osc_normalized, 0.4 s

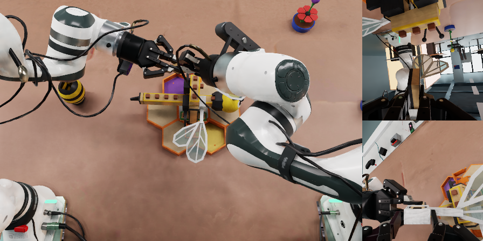R 322 3 364, 53 44 -73, -21 -76 -62, 52. L 347 34 325, -32 -93 -19, 93 -35 13, 16. Camera -89 19 1042, 36 1 -93, 0 -100 -2

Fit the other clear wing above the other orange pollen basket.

[-0.001, 0.001, 0.001, -0.004, -0.006, 0.003, -0.18, 0.000, 0.000, 0.000, 0.000, 0.000, 0.000, 1.00]
